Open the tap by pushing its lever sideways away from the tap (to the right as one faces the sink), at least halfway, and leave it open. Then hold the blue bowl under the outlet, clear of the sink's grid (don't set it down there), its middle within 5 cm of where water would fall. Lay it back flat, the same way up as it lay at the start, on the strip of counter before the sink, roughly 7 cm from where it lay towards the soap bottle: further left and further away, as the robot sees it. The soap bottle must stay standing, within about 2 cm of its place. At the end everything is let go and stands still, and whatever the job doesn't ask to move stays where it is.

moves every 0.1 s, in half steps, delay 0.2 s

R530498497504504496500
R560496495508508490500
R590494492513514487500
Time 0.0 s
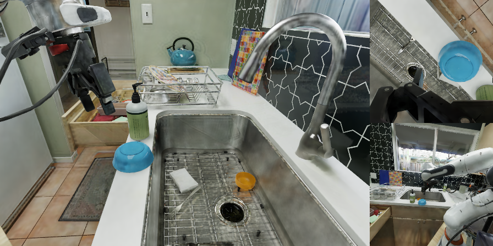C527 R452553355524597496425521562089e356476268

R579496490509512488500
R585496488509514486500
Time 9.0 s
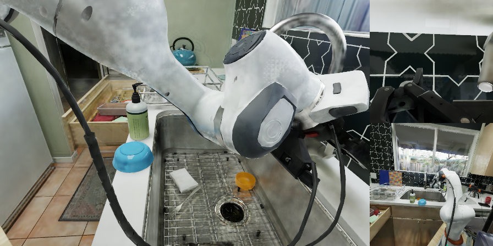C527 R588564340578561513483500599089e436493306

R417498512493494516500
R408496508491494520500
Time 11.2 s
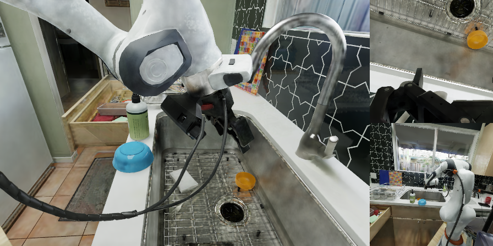C527 R529571356544589514459506591089e401472302

R406496506491496518500
R396498507491494520500
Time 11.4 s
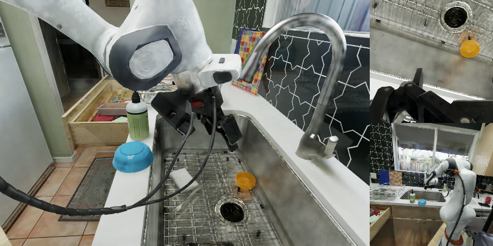C527 R523571357540590514457506590089e397471302

R416494504493496516500
R412494504493494516500
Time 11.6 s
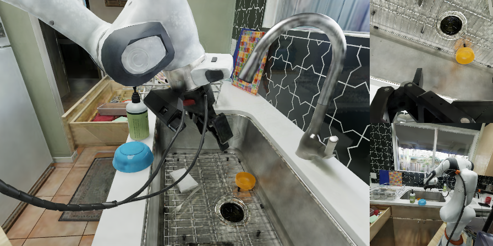C527 R517572358537592513455506589089e394471302

R408494504491494518500
R398498507489494520500
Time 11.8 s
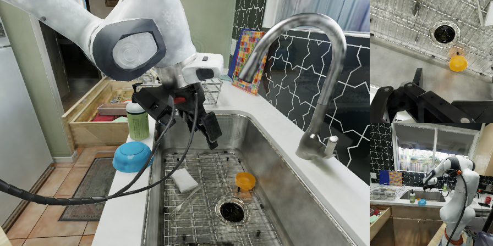C527 R511572360533594512453505588089e391470302

R418494504491496516500
R414494506493496516500
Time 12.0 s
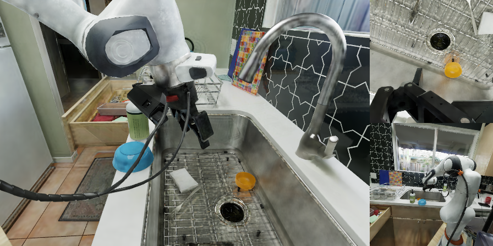C527 R505573361529595511450505587089e389470301

R410494504493496518500
R398496507491494520500
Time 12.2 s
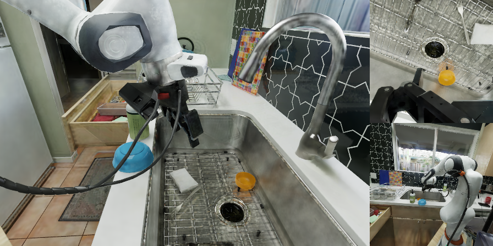C527 R499573363525596510448505585089e386469301

R418492504493496514500
R416492504491496514500
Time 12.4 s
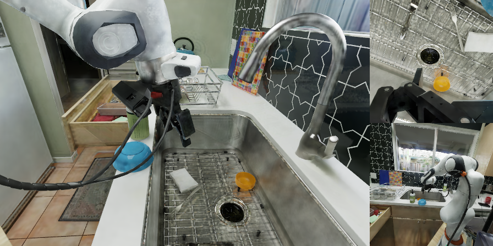C527 R493574364521597509446504584089e384469301

R412494504491496516500
R406494506491494518500
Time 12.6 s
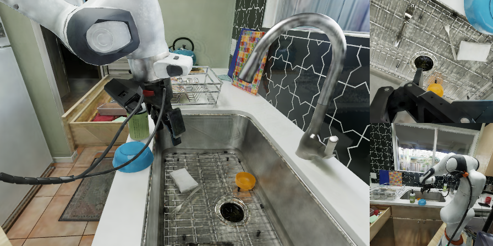C527 R488574365517598507444503583089e382469300

R420492504493496516500
R428492503493498514500
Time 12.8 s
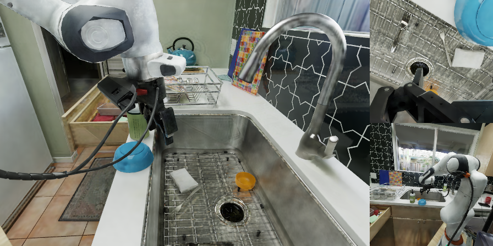C527 R482575366513599506442503582089e380469300

R438490499493498512500
R442492497494498510500
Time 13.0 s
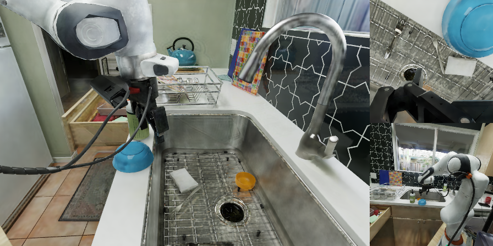C527 R476575368509599504441502580089e378469299

R448490498496500510500
R454490496496500508500
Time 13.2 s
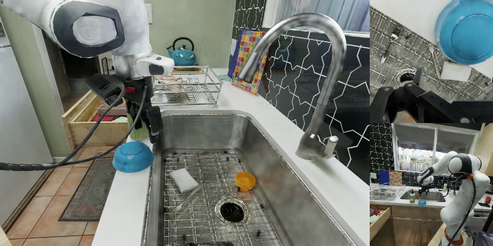C527 R472575368507600503439501580089e377469299

R462490494496502508500
R466488492496502506500
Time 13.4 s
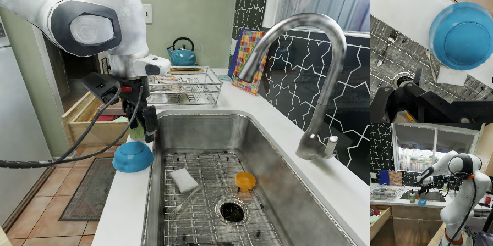C527 R469576369505600503438501579089e376469299

R468488493496502506500
R468488495496502506500
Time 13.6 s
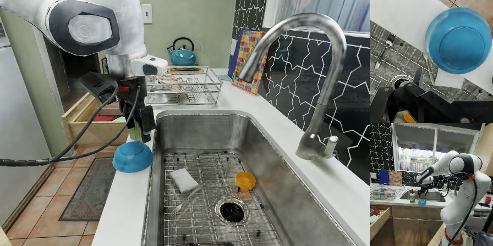C527 R467576370503600502438501578089e376469299

R468488495496502506500
R474488493
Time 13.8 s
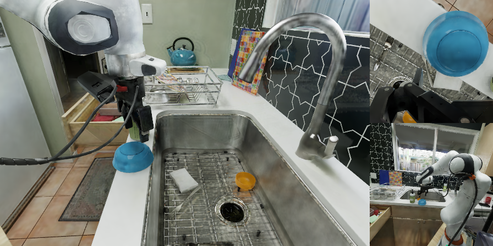C527 R466576370502600501437500578089e375469299

R480488491
R484488491
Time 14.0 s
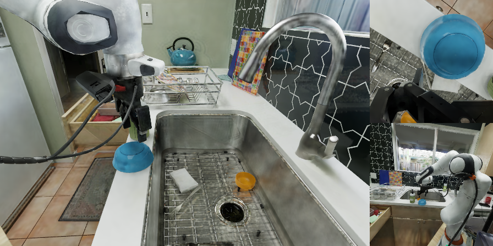C527 R464576370501600501437500578089e375469299

R486488489
R488488491
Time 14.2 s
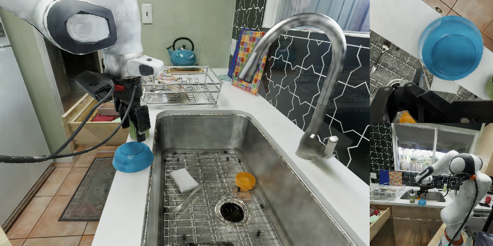C527 R464576370501600501437500577089e375469299

R492490494
R496494496
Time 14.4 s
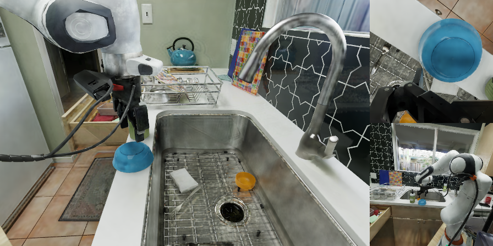C527 R463575370500600500437500577089e374469298

hold
hold
